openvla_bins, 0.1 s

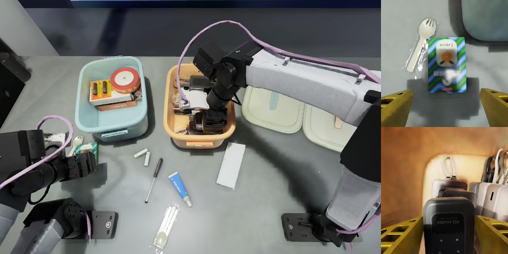R 44 -28 576, -29 46 84, -11 -89 45, 60. L -347 110 550, -10 1 100, 98 -18 10, 82. Camera 608, 0 -49 -87

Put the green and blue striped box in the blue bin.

128 128 128 128 128 128 53 128 128 128 128 128 128 218
